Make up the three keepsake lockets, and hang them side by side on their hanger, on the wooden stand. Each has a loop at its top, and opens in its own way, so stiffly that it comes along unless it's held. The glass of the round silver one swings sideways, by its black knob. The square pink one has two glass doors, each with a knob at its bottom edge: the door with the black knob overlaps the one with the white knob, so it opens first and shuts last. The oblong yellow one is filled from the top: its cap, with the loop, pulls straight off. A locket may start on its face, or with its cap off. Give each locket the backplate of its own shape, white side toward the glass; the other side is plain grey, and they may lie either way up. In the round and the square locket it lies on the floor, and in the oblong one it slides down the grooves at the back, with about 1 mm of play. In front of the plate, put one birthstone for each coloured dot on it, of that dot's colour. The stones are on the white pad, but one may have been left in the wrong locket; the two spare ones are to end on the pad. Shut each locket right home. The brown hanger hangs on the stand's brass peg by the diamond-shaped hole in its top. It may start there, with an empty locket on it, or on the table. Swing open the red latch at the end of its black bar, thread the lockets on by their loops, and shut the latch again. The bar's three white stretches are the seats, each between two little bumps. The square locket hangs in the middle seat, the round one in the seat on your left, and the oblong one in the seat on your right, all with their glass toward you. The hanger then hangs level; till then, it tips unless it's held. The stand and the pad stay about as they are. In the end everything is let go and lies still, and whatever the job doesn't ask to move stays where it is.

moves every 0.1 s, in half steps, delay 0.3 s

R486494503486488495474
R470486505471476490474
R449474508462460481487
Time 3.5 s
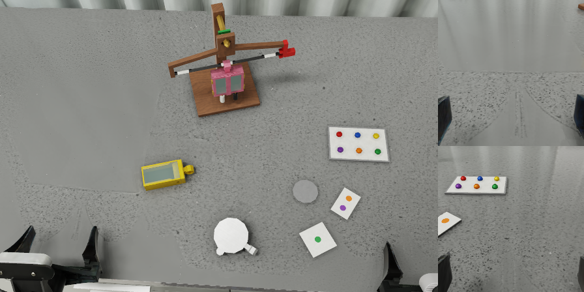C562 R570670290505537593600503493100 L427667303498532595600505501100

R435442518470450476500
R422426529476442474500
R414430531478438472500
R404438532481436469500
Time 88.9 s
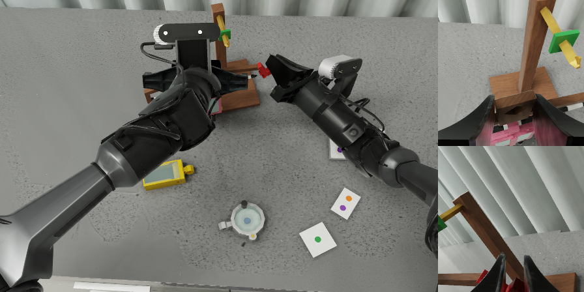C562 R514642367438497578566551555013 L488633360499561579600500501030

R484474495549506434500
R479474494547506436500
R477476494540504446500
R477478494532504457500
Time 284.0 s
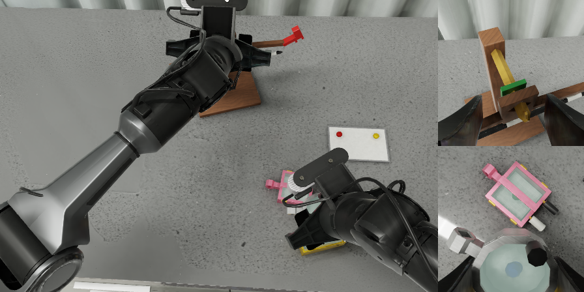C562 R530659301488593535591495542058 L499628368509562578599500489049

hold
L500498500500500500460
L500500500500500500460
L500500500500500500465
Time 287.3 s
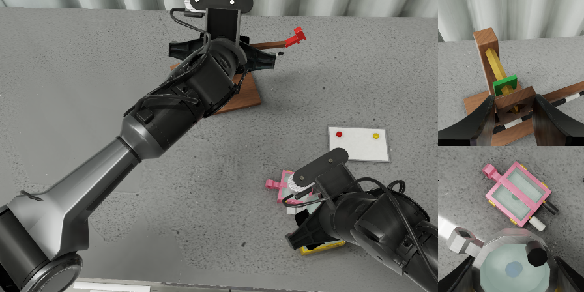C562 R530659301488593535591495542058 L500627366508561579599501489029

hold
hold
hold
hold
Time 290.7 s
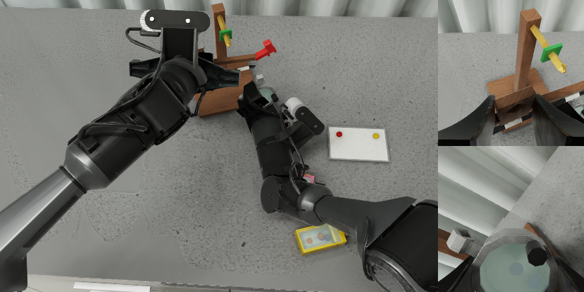C562 R508661365485517597552585494058 L486625357508561579600499490029

R504448498514502505490 L502502502
R500468498508500501490
R498488498
hold
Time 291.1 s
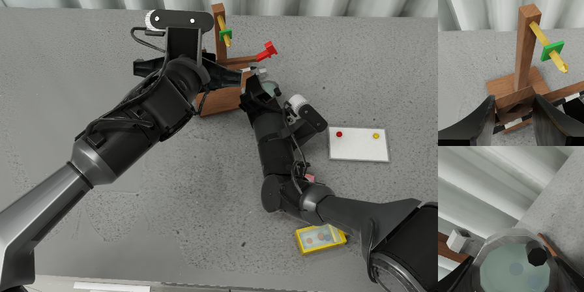C562 R509655365486510599550586498058 L487627359508562578600501490029

hold
hold
R498500494498498498490
R497496490494498499490
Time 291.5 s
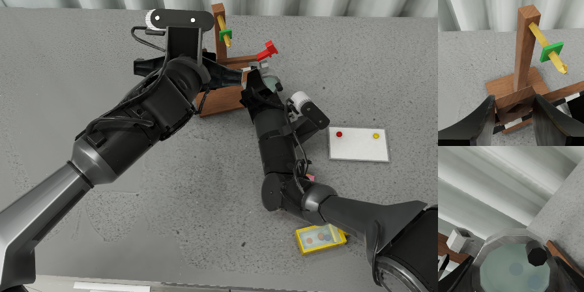C562 R509652365487507599550587500058 L487627359508562578599500490029

R499498490
R501508494494500499490
R502516496494500501490
R502518498492500501490
R504518498492500501490
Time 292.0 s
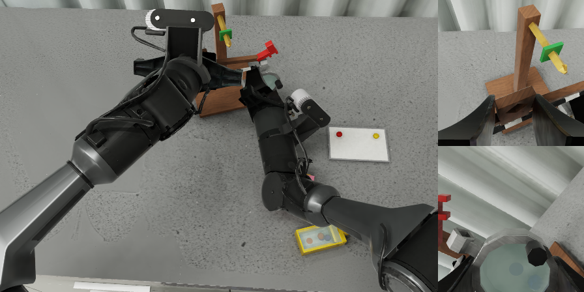C562 R508649364486506599550586502058 L487627359508562578599500490029

R504518498494500501490
R504514500
R502508500
R502506502
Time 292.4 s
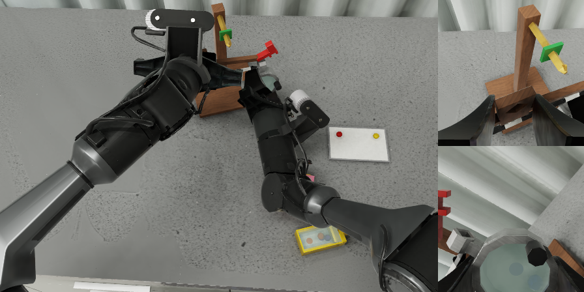C562 R508650364485507599551586501058 L487627359508562578599500490029

R502504502
hold
hold
R496504500498502498490
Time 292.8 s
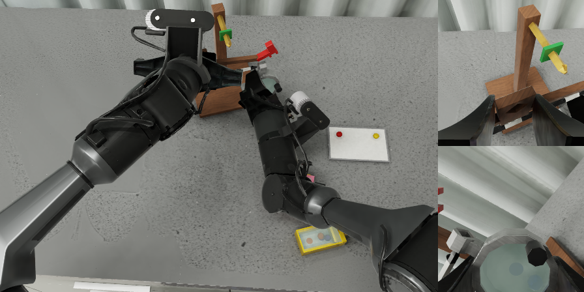C562 R508651364485509599550586500058 L487627359508562578599500490029

R490504501496500498490
R482504500
R474500498
R469498495
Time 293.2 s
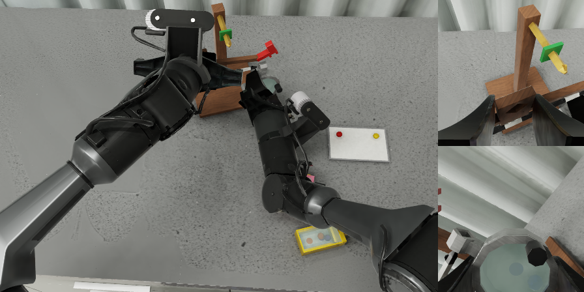C562 R509651364486509599550587499058 L487627359508562578599500490029

R465498493
R465498495
R465498495
R474498496
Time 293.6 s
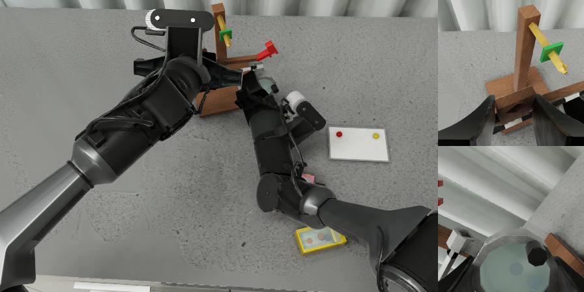C562 R506651363486511598550587498058 L487627359508562578599500490029

R484498499
R490498501
R494498502
R494498501
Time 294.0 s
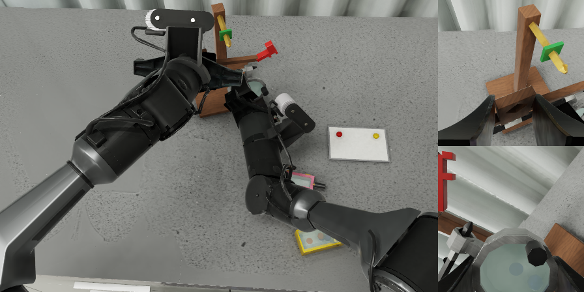C562 R502651362486511598550587497058 L487627359508562578599501490029

R494498501
R494498501
R496496500
R498496500
hold
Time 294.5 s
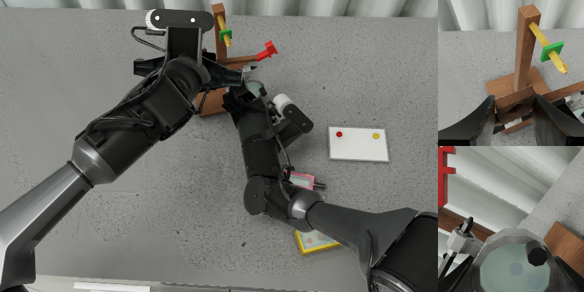C562 R501652362486511598550586497058 L487627359508562578599501490029

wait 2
R482498498502502502490
R463496493504502504490
R453496490504498504490
R449498488502492502490
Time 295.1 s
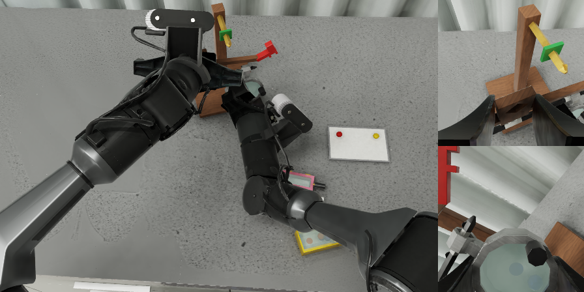C562 R501651362486511598551586498058 L487627359508562578599501490029

R451498488500488502490
R453498488500486502490
R449500488500484500490
R443500487498482500490
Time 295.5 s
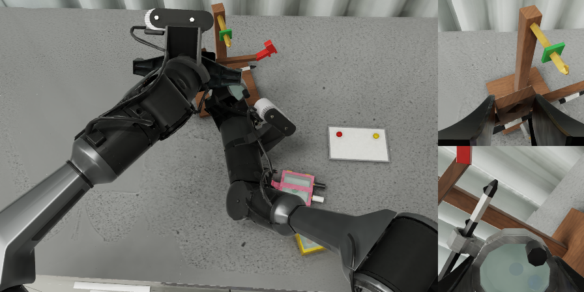C562 R493651361483508598550587501058 L487627359507562578600500490029

R439500485498482500490
R439500485498484500490
R441498485498488500490
R443498487498492500490
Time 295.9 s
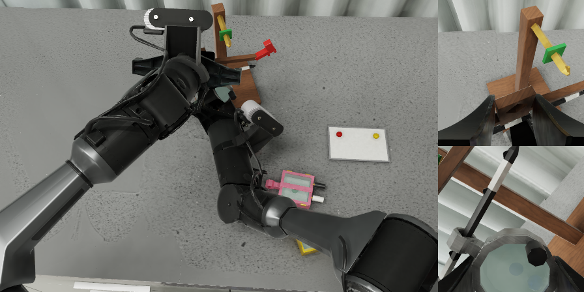C562 R486651359478507597549587505058 L487627359507562579600500490029

R445498487
R447496486
R447498486 L502502498
R449496486
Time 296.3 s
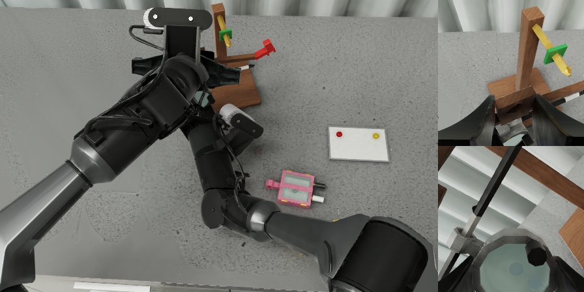C562 R477651357472507596549587508058 L486627359507561579600501491029

R451496488
R451494488
R467494491
R477496494 L506500498
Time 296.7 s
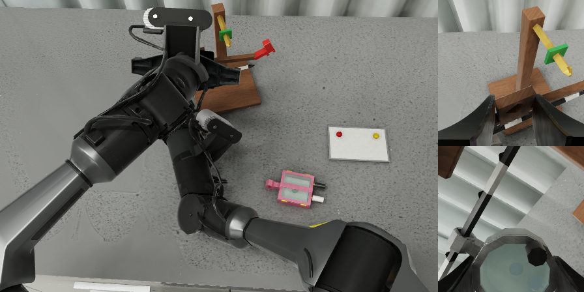C562 R467651355472507596549587508058 L486627359507561579600501491029

R486498495 L506500498
R492498497 L504500500
R494494499
R494494499
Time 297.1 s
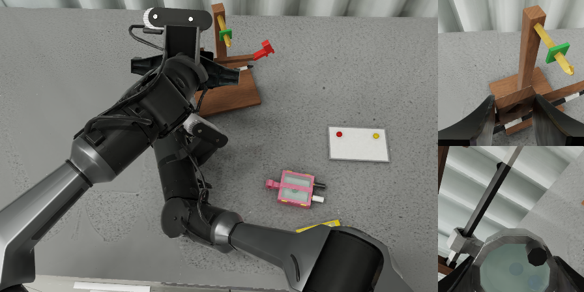C562 R463651354473507596549587508058 L486627359507562579599502490029

R494496499
R494496499
R496496498
R498496498
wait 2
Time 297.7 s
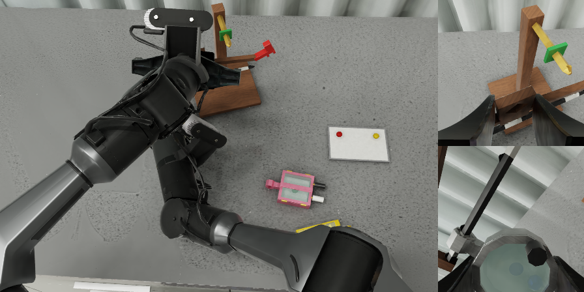C562 R462651353472507596549587508058 L486627359507562578600501490029

R502498502
R502498502
hold
R502498502
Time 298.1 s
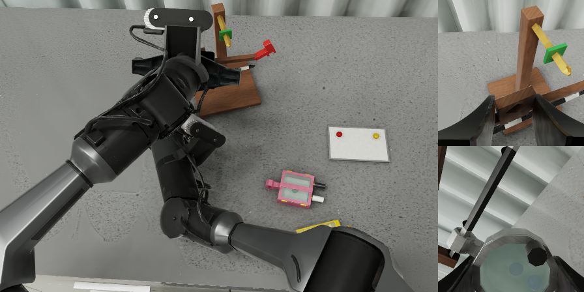C562 R462651353471508595549587507058 L487627359507561579600501490029

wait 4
R504500500
R504504500
R504504500
R504504500
hold
hold
hold
